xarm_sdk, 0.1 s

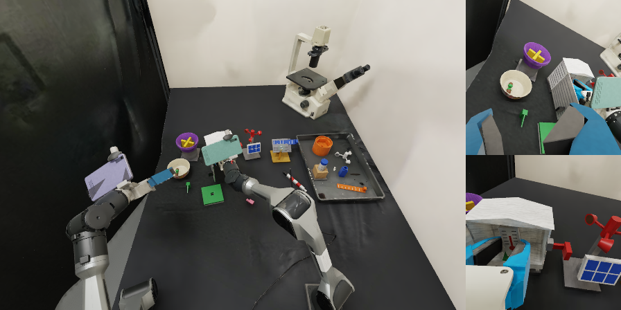R 591 67 82, 87 27 -42, 32 -95 5, 32. L 331 259 268, 87 -16 -47, 9 -88 46, 126. Camera -112 -6 858, 66 1 -75, 1 -100 -1
right.set_servo_cartesian([590.7, 66.9, 81.7, 172.7, -64.7, 25.2])
right.set_gripper_position(179)
left.set_servo_cartesian([330.7, 258.6, 268.4, 135.4, -48.8, 42.3])
left.set_gripper_position(707)

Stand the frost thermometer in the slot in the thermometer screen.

right.set_servo_cartesian([591.5, 64.2, 75.9, 171.4, -64.4, 26.2])
right.set_gripper_position(121)
left.set_servo_cartesian([330.8, 258.7, 268.4, 135.4, -48.9, 42.3])
left.set_gripper_position(712)
